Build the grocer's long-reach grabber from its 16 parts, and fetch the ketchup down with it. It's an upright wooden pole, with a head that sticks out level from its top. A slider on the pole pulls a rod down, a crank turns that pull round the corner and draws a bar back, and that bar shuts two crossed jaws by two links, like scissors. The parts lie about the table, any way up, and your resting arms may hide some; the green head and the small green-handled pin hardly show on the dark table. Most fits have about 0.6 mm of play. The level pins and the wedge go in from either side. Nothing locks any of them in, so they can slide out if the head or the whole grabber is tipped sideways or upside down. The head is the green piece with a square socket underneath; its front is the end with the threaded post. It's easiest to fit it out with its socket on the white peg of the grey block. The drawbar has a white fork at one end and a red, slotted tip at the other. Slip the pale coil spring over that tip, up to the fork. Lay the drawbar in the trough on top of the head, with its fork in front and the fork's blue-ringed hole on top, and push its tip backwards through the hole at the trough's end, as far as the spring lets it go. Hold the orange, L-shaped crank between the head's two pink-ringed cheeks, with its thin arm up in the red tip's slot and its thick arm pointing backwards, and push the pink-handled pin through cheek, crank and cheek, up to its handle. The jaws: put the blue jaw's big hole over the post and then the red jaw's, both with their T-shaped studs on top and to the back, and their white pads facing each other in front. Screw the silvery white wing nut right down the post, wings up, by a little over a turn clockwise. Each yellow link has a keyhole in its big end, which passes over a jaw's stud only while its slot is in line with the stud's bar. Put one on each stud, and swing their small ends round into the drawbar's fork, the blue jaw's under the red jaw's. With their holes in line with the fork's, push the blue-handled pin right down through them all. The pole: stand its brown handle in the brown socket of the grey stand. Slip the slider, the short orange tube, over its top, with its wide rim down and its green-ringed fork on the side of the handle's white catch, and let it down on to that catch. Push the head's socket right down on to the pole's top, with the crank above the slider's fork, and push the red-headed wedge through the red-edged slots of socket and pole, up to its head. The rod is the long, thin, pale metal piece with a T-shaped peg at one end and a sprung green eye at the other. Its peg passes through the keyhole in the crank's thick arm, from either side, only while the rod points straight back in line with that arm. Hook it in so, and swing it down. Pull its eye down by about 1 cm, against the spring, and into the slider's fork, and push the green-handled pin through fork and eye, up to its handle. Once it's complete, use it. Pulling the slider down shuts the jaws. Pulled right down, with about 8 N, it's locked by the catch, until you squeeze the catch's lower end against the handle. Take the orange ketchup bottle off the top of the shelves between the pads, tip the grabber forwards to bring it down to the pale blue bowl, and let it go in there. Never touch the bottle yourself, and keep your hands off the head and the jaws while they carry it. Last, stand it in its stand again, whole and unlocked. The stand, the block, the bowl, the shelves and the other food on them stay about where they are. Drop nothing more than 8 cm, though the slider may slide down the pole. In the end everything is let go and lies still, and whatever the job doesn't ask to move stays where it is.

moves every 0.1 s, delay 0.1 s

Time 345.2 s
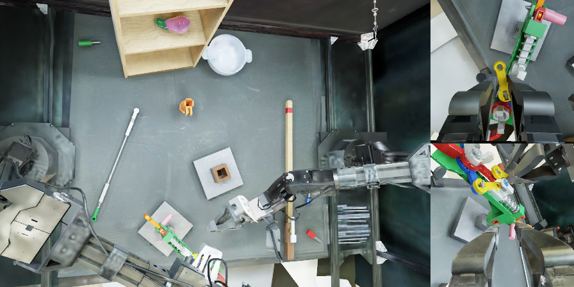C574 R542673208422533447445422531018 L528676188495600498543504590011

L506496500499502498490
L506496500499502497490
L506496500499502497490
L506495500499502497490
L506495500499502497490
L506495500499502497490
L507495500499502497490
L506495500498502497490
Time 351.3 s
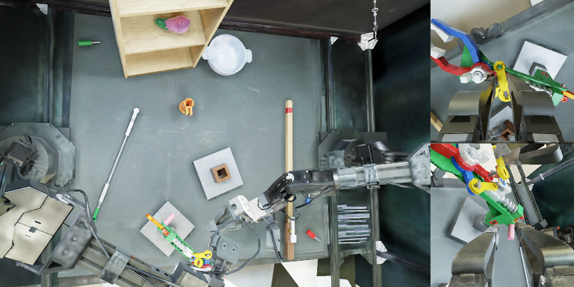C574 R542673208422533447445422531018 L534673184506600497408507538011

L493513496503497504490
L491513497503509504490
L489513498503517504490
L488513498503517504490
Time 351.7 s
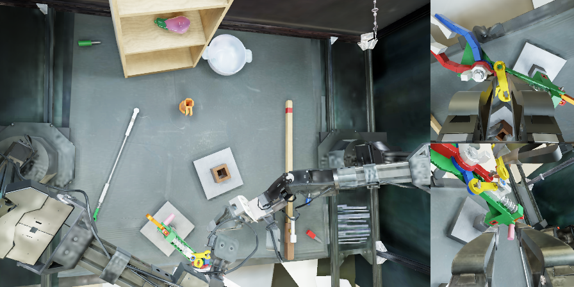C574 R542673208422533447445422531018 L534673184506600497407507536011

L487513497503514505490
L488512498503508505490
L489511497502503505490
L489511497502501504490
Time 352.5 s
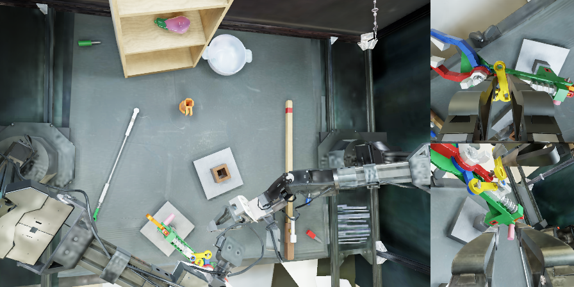C574 R542673208422533447445422531018 L534674184506600497415507552011

L490510497502500504490
L490510497502500504490
L490510497502500504490
L490510498503500504490
L489510498502500505490
L489510498502500505490
L489510497503500504490
L490510498503500504490
L490510498503500504490
L490510498502500504490
L490510498502500504490
L490506498503500504490
L489501497502501504490
L484495501502505504490
L479490503501510504490
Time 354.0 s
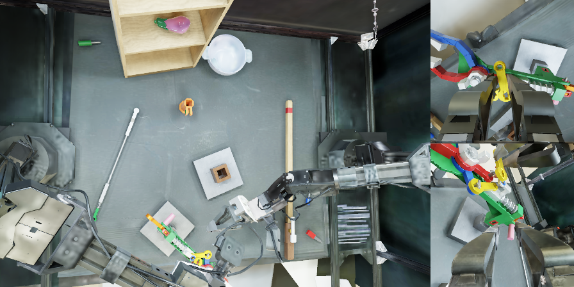C574 R542673208422533447445422531018 L533673184504600497416505553011

R496492501501504499482 L466487510501519504490
R491483503503508499482 L454490518501526505490
R489464505504516497494 L442492525500533506490
R489450505504522495500 L435494529500537506490
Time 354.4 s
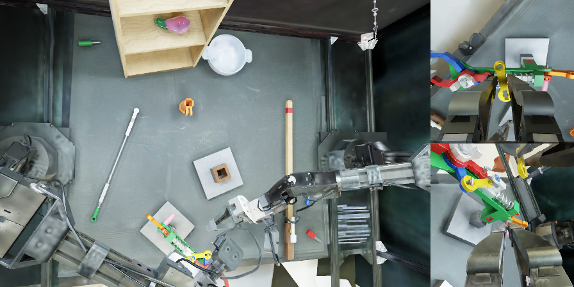C574 R540672209420536451446422532000 L526667188504600496429506570011

R498442504502525492500 L442499526500532505490
R508441502500525490500 L451503521500525505490
R516449499497522486500 L469508511501514505490
R521457495496519484500 L482510503502506506490
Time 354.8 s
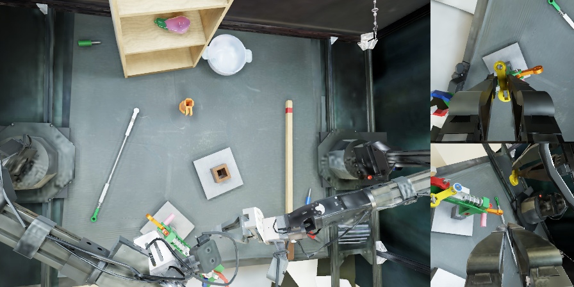C574 R540653211414547480450427546000 L507661198501600492465508593011

R522470487494516481500 L489512499503501506490
R522477479493515478500 L491512499503500506490
R516492468493512475500 L491512499503500505490
R511506460494509473500 L491512498503500505490
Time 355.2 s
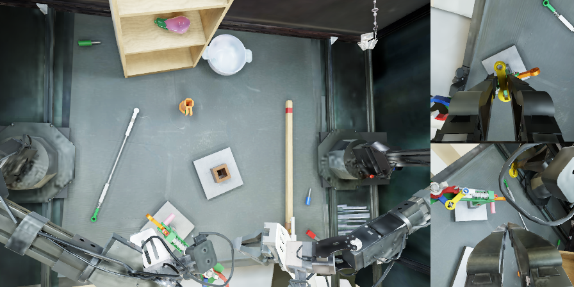C574 R547643206425565492445443561000 L506661198500600491468508594011

R503520455495506473500 L492511498503500505490
R497529453495505474500 L492511499503500505490
R494538453495503475500 L492512499503500505490
R494542453496501476500 L492511499503500505490
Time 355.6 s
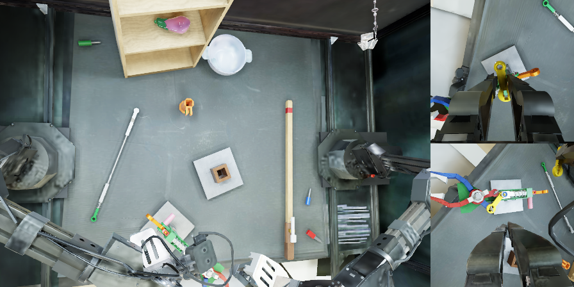C574 R548650190449586493435468569000 L506661198500600491468508594011

R498543457497499477500 L492512499503500505490
R502541461497498479500 L492512499503500505490
R504529472498498486500 L492512498503500505490
R505518481499498491500 L492511498503500505490
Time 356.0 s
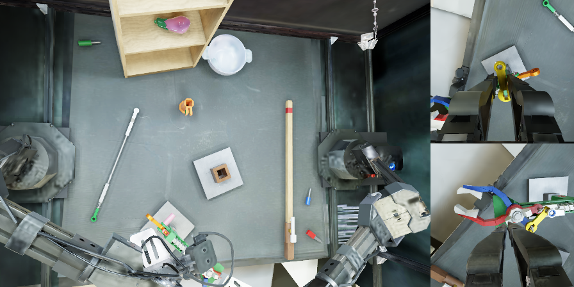C574 R547666176475596490429489570000 L506661198500600491468508594011

R503506490499499496500 L492511498503500505490
R502500495 L492511499503500505490
R500495498 L492511499503500505490
R500496499 L492512499503500505490
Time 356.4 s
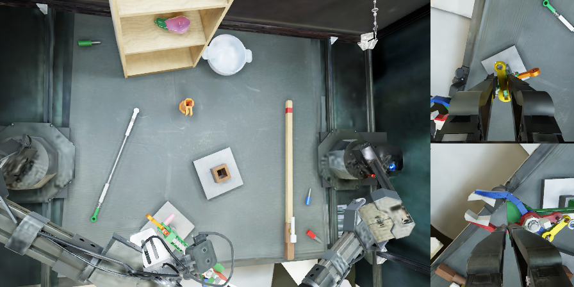C574 R548670173481598489428494569000 L506661198500600491468508594011

R500495500 L492511498503500505490
R500495500 L492511498503500505490
R500496500 L492511499503500505490
R500495500 L492511499503500505490
R500496500 L492511499503500505490
R500496500 L492512498503500505490
R500496500 L492511498503500505490
R500496500 L492512499503500505490
R500496500 L492511499503500505490
R501500500 L492512499503500505490
R502503499 L492511498503500505490
R503509499 L492511499503500505490
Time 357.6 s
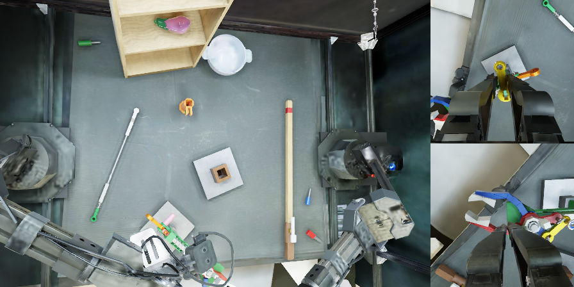C574 R548670172481598488428494569000 L506661198500600491468508594011

R504510498 L492511499503500505490
R504507498 L492511499503500505490
R503503500 L492511498503500505490
R502502500 L492511498503500505490
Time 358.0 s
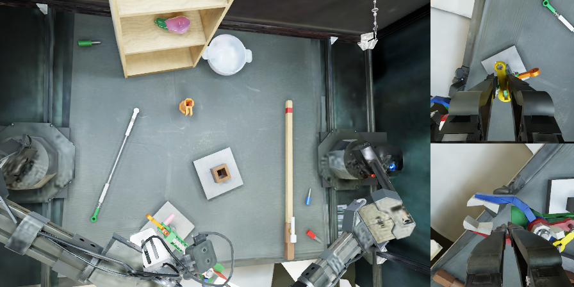C574 R549677172482598489428495569000 L506662198500600492468508594011

R501503501 L494511498503500504490
R501500501 L494511498503500504490
R501498501 L494511498503500504490
R501494501 L494510498502500504490
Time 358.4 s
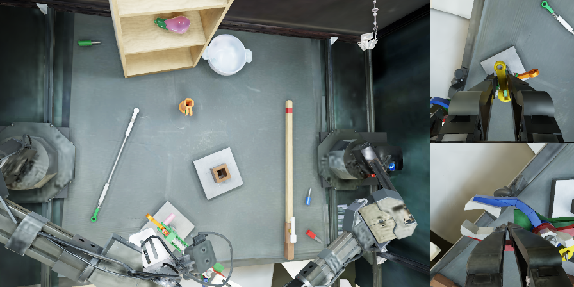C574 R549681172482598489428495569000 L505662198499600492468507594011

R501492501 L494510498502500504490
R501491501 L494510498502500504490
R501490501 L495510498502500504490
R501490501 L495509498502500504490
R501491501 L495510499503500504490
R501490501 L495510499503500504490
R501491501 L495510498502500504490
R501491501 L495510498502500504490
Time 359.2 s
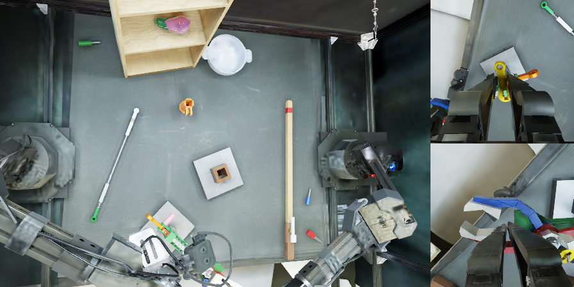C574 R549681172482598489428495569000 L505662198499600492468507594011

R501492500 L495509498502500504490
R501496500 L496509498502500503490
R501498500 L495510498502500504490
L495509498502500504490
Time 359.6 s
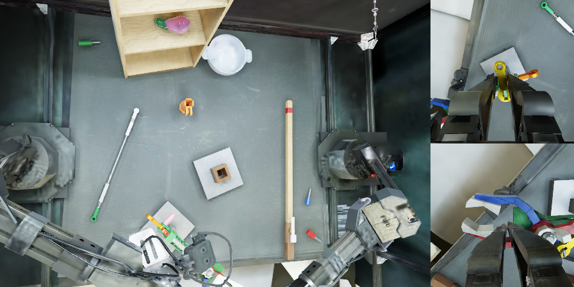C574 R549679172481597488428494569000 L505662198499600492468507594011

L495510498502500504490
L495510499503500504490
R502499501 L495510499503500504490
R503499501 L495510499503500504490
R505499503 L496510498502500503490
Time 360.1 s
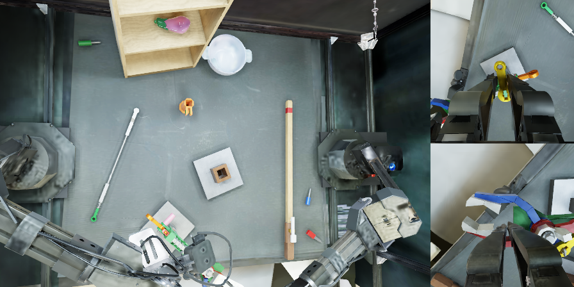C574 R550679172481597488428494569000 L505662198499600492468507594011

R507499504 L496510498502500503490
R507499506 L496508498502500503490
R507501507 L496507498502500503490
R506501508 L497507499502500503490
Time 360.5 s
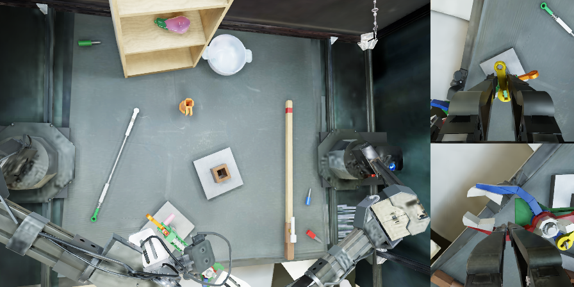C574 R552679173481597488428494569000 L505662198498600492468507594011

R505501509 L497507499502500503490
R504501508 L497507498502500503490
R503501507 L497507498
R500502506 L497506498
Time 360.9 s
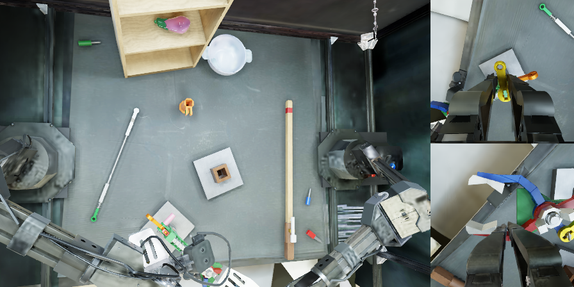C574 R554679175481597488428494569000 L504663198497600493468506595011

R499502505 L497506498
R498502505 L498506499
R498502504 L497506498
R497501504 L497506498
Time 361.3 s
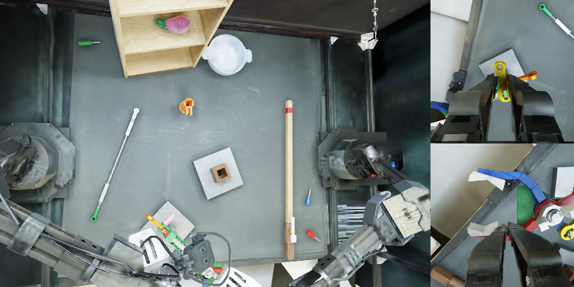C574 R555679175481597488428494569000 L504663199497600493468506595011

R498502504 L497506498
R497501504 L498506498
R498502504 L497506498
R497501504 L498504498
R498502504 L498504499
R497501504 L499504499
R498502504 L499503498
R497501504 L499504499
R497501504 L499503499
R497501504 L498503499
R497501504 L499503499
R497501504 L499504499
R498501503 L499503499
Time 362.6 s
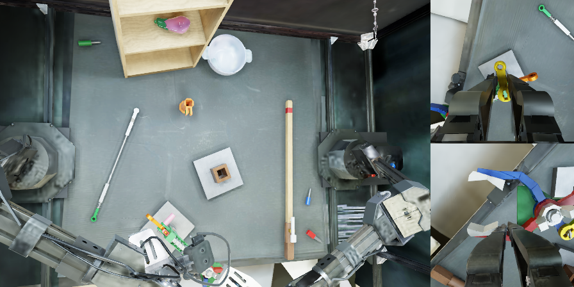C574 R555679176481597488428494569000 L504663198496600494468505595011

R498501502 L498503499
L499504499
L499503499
L499503499
L499503499
L499503499
L499503499
L499503499
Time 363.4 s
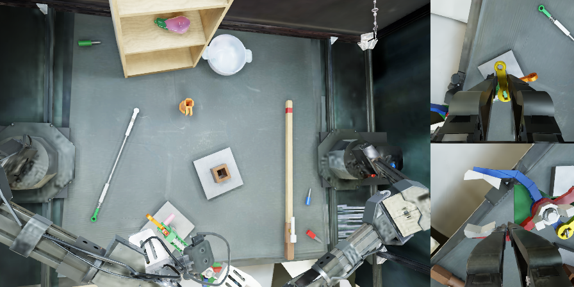C574 R554679176481597488428494569000 L504664198496600494468505595011

L499502499
hold
hold
hold
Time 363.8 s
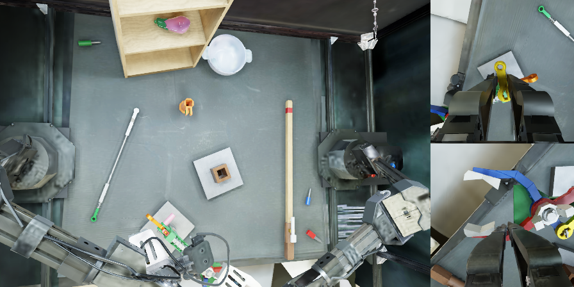C574 R554679176481597488428494569000 L504664198496600494468504595011

hold
R501502501
R501502503
R503502506
R504502509
R504500508
R503497507
